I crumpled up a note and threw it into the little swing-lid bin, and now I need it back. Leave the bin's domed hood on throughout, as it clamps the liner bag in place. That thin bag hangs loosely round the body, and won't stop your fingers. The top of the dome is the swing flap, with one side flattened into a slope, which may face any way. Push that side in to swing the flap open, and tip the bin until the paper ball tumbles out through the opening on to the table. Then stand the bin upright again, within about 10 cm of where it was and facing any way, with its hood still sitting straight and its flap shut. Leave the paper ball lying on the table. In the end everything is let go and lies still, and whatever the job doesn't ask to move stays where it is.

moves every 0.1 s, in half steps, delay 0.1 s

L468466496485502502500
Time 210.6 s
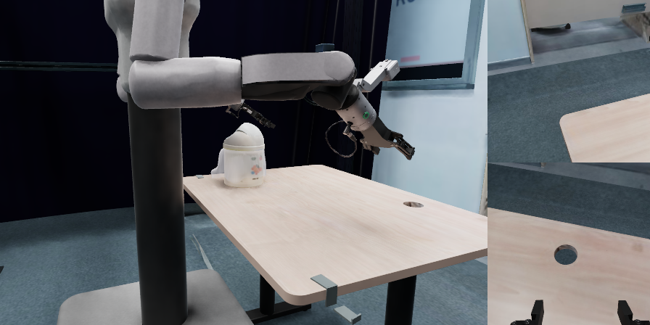C511 R589532444565558548559501419070e465491410 L533529593582557509512499401070e416490534

L436432493472506505500
L418414505469504506500
L415418502469502508500
L416428498466500510500
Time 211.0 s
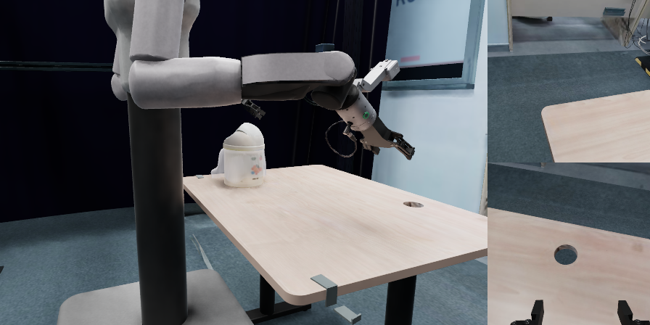C511 R589532444565558548559501419070e465491410 L519515590579560491509475404070e409488540

L418438499468500512500
L426456497470498513500
L433468495472496513500
L454484494480496511500e440456540
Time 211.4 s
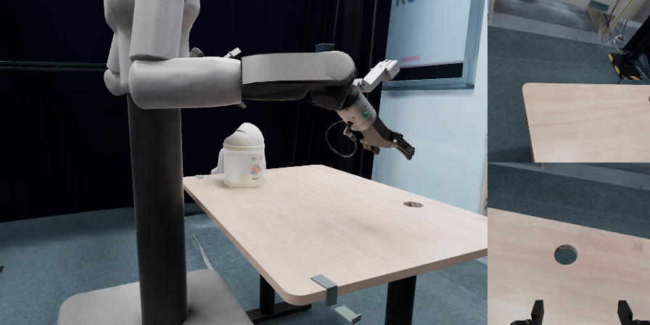C511 R589532444565558548559501419070e465491410 L505505588574563477512453413070e401482547

L471492499492496508500e434448547
L470506496493498512500
L468506489491498512500
L466508487488496513500
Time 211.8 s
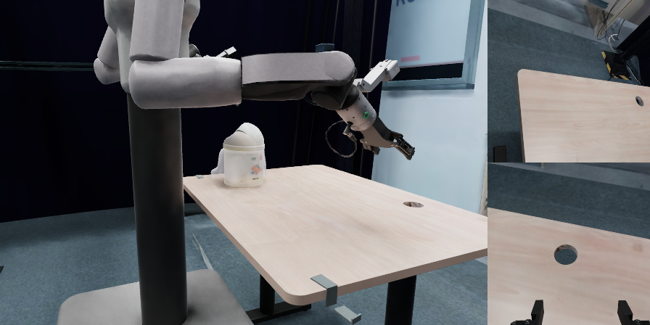C511 R589532444565558548559501419070e465491410 L500503587572564474517447417070e390473554

L465508484486496515500
L462512480485494519500e454436531
L463516476484492521500
L465522468486490521500
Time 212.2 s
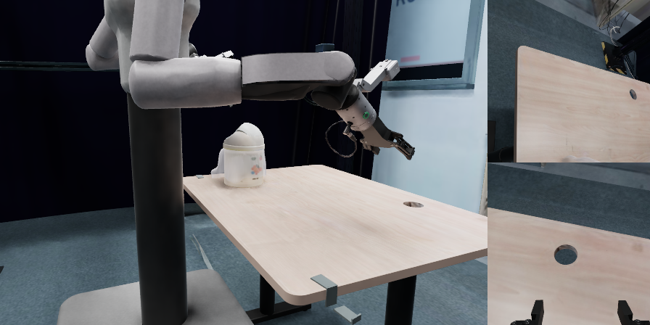C511 R589532444565558548559501419070e465491410 L495504583568567470526440424070e383464559

L470522463486488521500
L475524454488488524500e480468507
L480528451488488524500e480452522
L483532438489488526500
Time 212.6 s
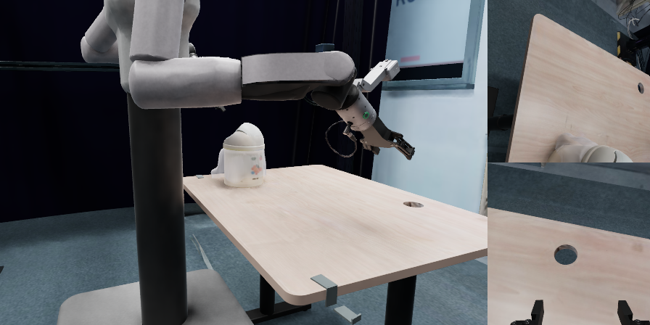C511 R589532444565558548559501419070e465491410 L490508575560574469544437436070e379457561

L485536432490486528500
L490524444494492521500e499454535
L493522442497492520500e508460539
L495526434496488524500
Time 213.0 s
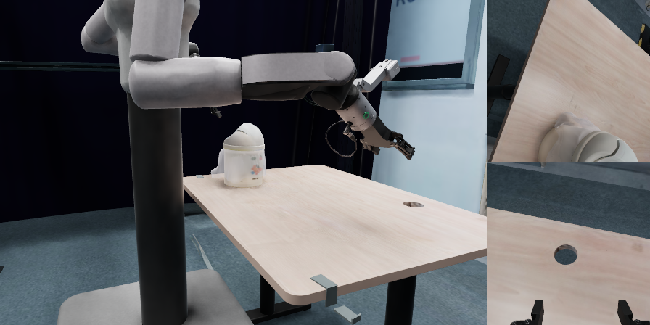C511 R589532444565558548559501419070e465491410 L489513565551581471560443444070e378449568

L497522433494492521500
L503516435497492520500
L505514435499490520500
L504510437497492518500
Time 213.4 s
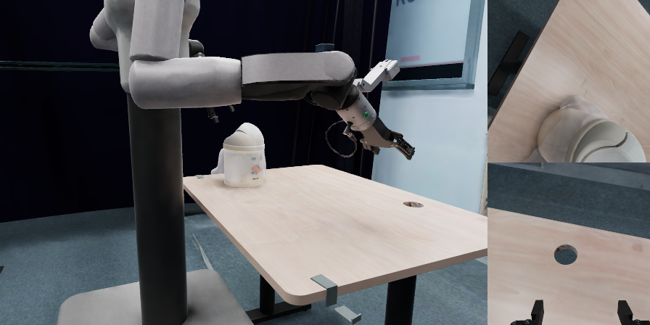C511 R589532444565558548559501419070e465491410 L488518551540588473573452452070e384447575

L505506458499496512500e530528510
L507504467500498508500e523538498
L511502468498494506500
L508500469498496506500
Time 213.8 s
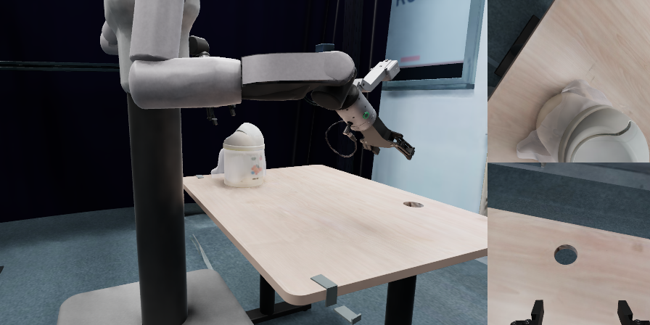C511 R589532444565558548559501419070e465491410 L489519544533591474579458455070e390451578

L507500475498498506500
L506500479499498504500
L505500481499498504500
L505500483499498504500
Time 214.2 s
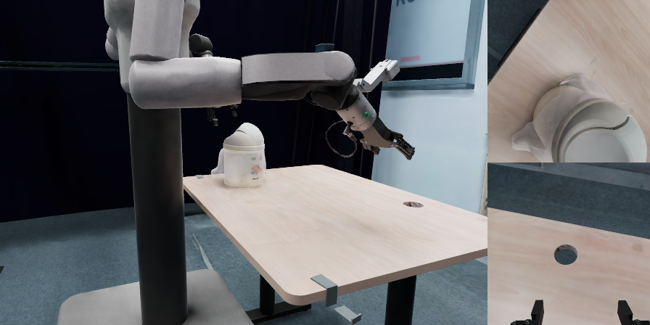C511 R589532444565558548559501419070e465491410 L489520540530592474581461457070e394456578

L505500483499498504500
L505502483499496504500
L503500488e512500507
L502498494e506492510
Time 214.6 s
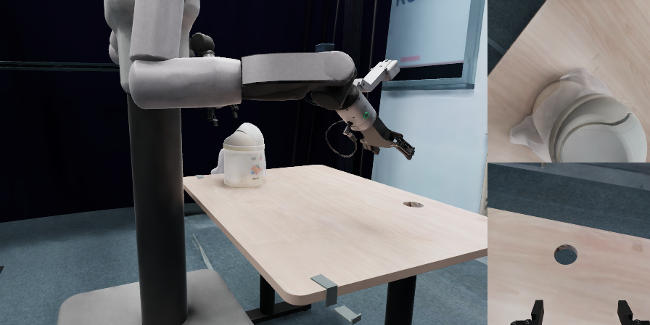C511 R589532444565558548559501419070e465491410 L490520538529592474583463459070e396458577

hold
hold
hold
L494518507506500502500
L487536511509498505500
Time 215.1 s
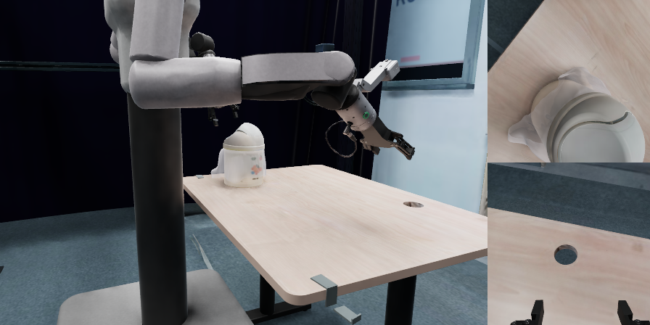C511 R589532444565558548559501419070e465491410 L490520538529593475583463459070e397458578

L490550508511498507500
L498558501509500506500
L503556497509500506500e526522497
L503554497509500506500e527520501
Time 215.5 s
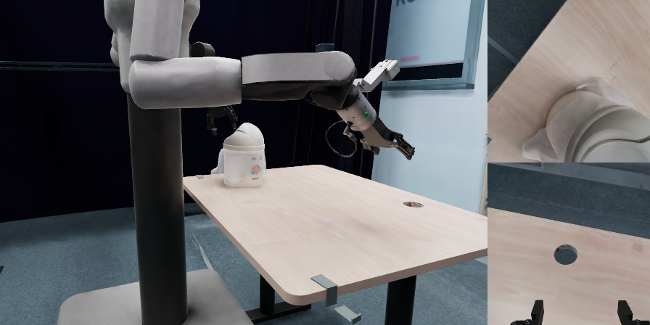C511 R589532444565558548559501419070e465491410 L489530540525595483585470456070e398461576

L507552496507500504500
L510552492503500503500
L516544488499500498500
L520538487496500493500e511510497
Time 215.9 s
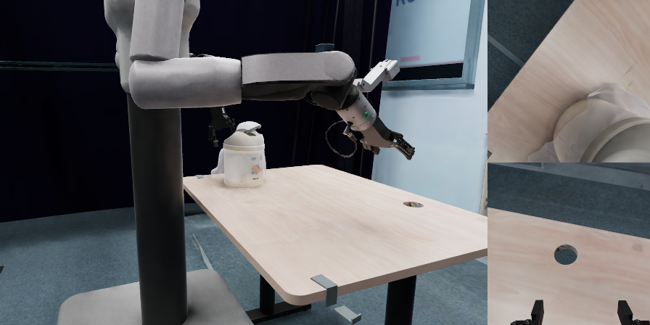C511 R589532444565558548559501419070e465491410 L491541539524596487585473455070e403466575

L523530485494500490500e508502502
L523524490494500490500
L514512495
L501502498502500501500
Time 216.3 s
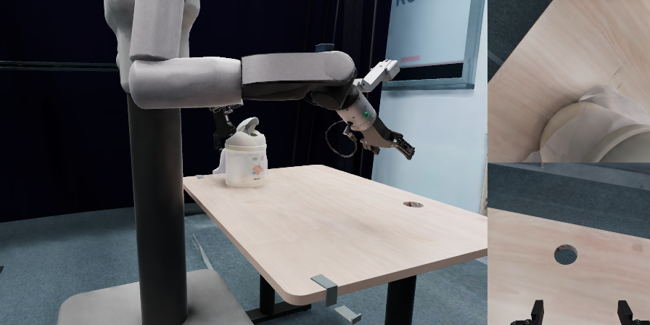C511 R589532444565558548559501419070e465491410 L495545537530594483583466456070e404467575

L486492507506500510500
L479484509507500514500
L483482510506500510500
L485486509504500507500e513484520
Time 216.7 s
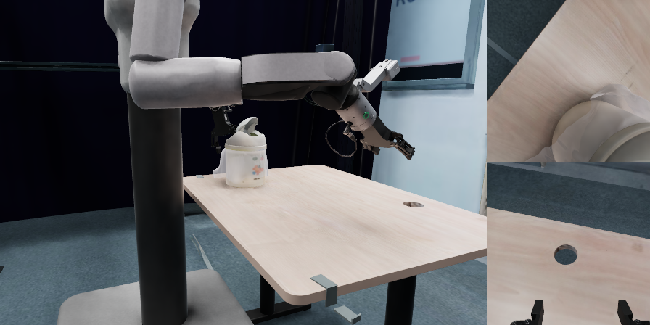C511 R589532444565558548559501419070e465491410 L492544538523596487585473455070e405467575

L488492507504500507500e515482523
L498482506510502515460
L507470498514502524460
L519476491507500514460
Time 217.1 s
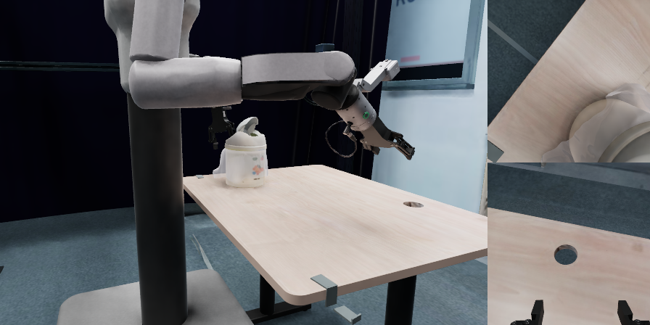C511 R589532444565558548559501419070e465491410 L489541539512599492588485454049e410466578

L518488509506502502460
L502500507502500501472
L498502501500500500488
L499502502500500500491
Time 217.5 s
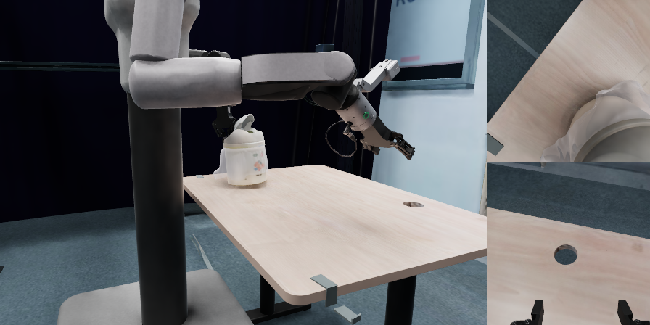C511 R589532444565558548559501419070e465491410 L491539538509599494588489454009e418465582

L499502502500500500491
L500500500500500500491
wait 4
L526466513499508487491
L551430528498516477491
L565436542505516474491
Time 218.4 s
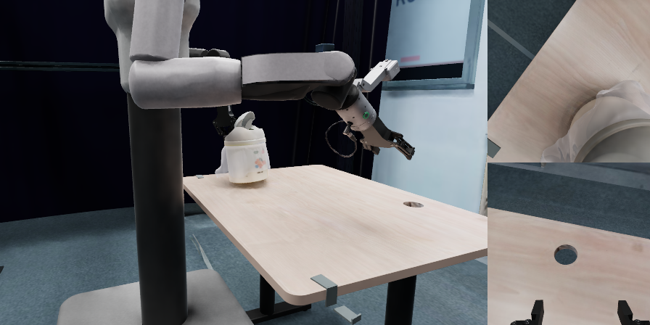C511 R589532444565558548559501419070e465491410 L495533540515598492584483449009e418462583

L567460545508514477491
L564474540508514479492e514474518
L543482532508508486492e512476518
L543488534512508487492
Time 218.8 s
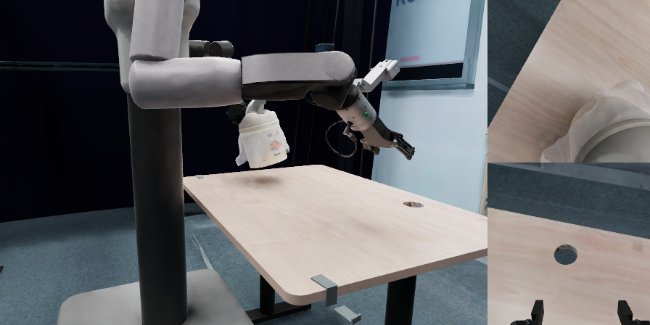C511 R589532444565558548559501419070e465491410 L506527547528596494577475441009e419458587

L555492535514512485491
L556492538514512485491
L557496536519514482492
L560498541526516480491
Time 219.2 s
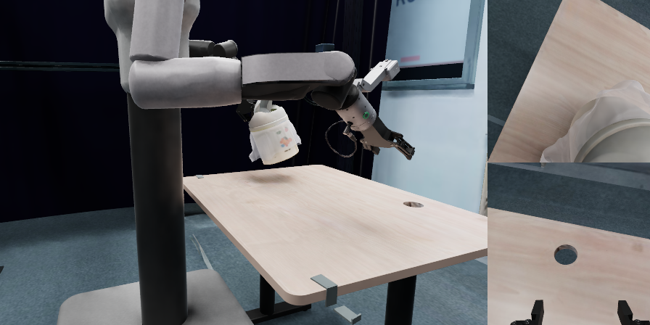C511 R589532444565558548559501419070e465491410 L517525556539592504567474431009e421457588

L536502522516510488491
L528504518517508490491
L536506526527512484491
L535510524529514483492
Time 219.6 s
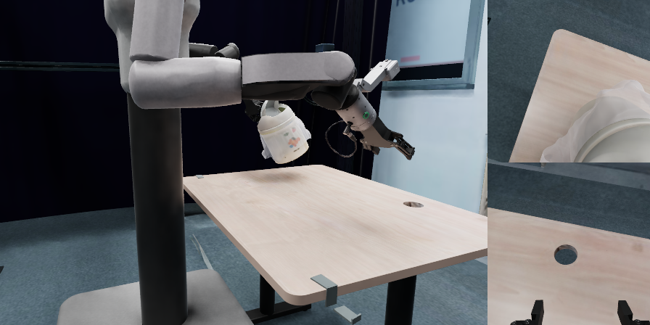C511 R589532444565558548559501419070e465491410 L525525562550585515559480421009e423458587

L526512519531514485492
L519514513533512486491
L514516508532510488492
L508516502532510488492
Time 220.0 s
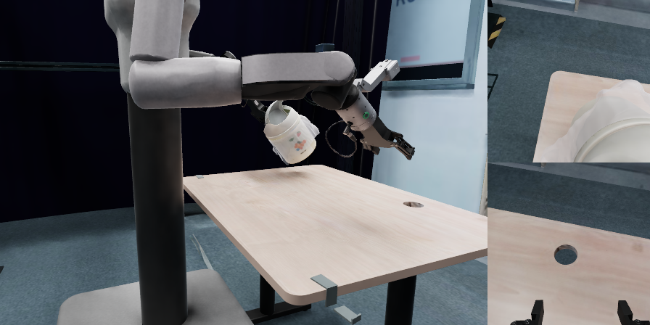C511 R589532444565558548559501419070e465491410 L530526566560575529551493414009e424460586

L505514503532510488492
L501516498532510488492
L499514498534510488492
L496512493534508488491
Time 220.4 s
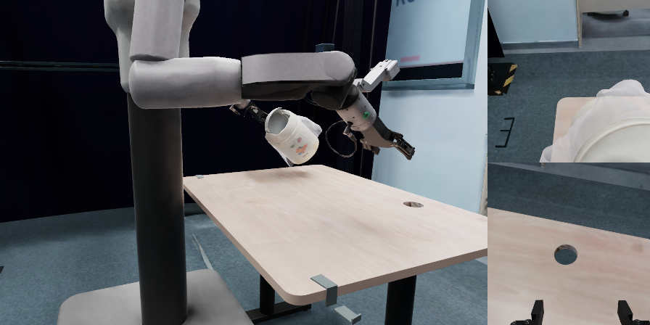C511 R589532444565558548559501419070e465491410 L532528567570557542544512411009e425465583

L496510493534508488491
L494510490534508488492
L494508490534508488492e492534469
L495506488534508488492e489536464
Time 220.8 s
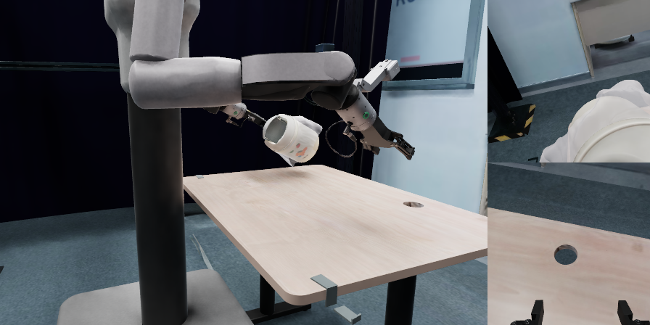C511 R589532444565558548559501419070e465491410 L531528567577540550541529413009e426469579

L492506490534506490492
L494500490534506488491
L498498485534506488492
L500496484534506488491e490532458
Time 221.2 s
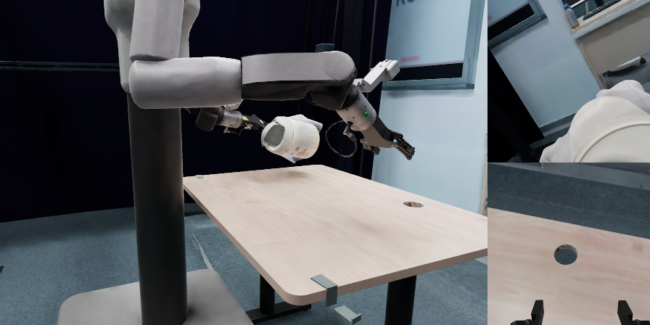C511 R589532444565558548559501419070e465491410 L531527565583517554540549423009e425475572

L503492482536508489492e485534455
L499496489534504488492
L501492490534504488492
L508486484536506489492
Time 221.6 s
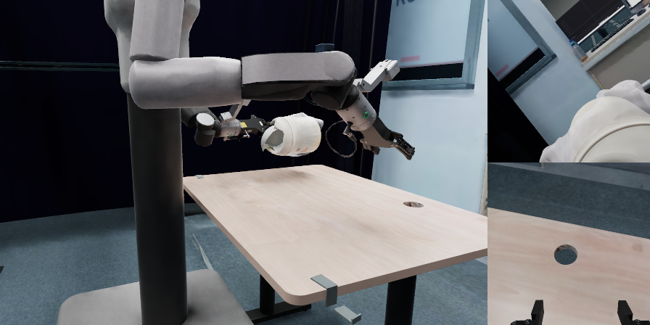C511 R589532444565558548559501419070e465491410 L531525561586496551542564435009e425480566

L513480483537508487491e500524463
L517476484537508487491e496524460
L508484492534502488492
L515478490535504486491
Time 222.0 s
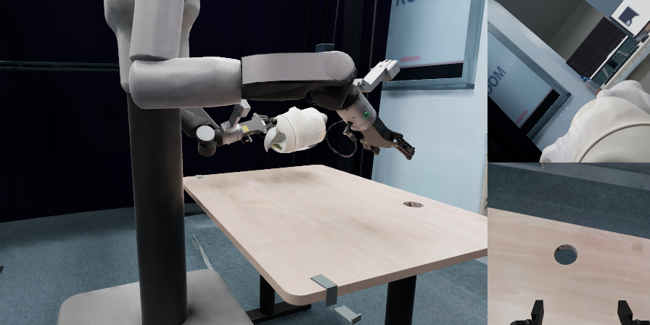C511 R589532444565558548559501419070e465491410 L533520558587475542545575451009e427484560

L523470483535508486491
L527466482537508487491e519512476
L529464485537506487491e515512473
L531466492535504486491
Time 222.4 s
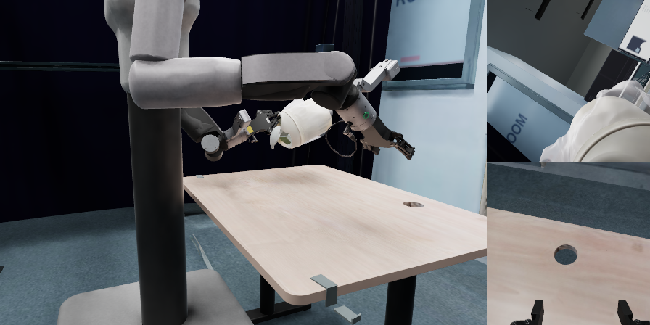C511 R589532444565558548559501419070e465491410 L538514554587459529549581466009e431485557

L534464488535506486491
L542454490535506485491
L544452491535506485491
L548450492535506486491
